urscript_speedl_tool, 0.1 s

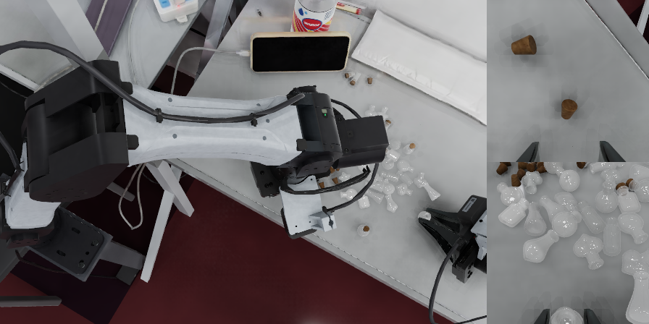R 293 777 119, -68 44 59, 66 1 75, 17. L 59 755 186, -6 100 7, -95 -4 -32, 29. Camera 795, 0 96 26, 100 0 0

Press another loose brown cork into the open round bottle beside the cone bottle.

speedl(in_tool([0.000, 0.000, 0.000, 0.00, 0.00, 0.00]), a=5) # right
rq_move(229) # right
speedl(in_tool([0.005, 0.002, 0.003, -0.02, -0.02, 0.01]), a=5) # left
rq_move(178) # left
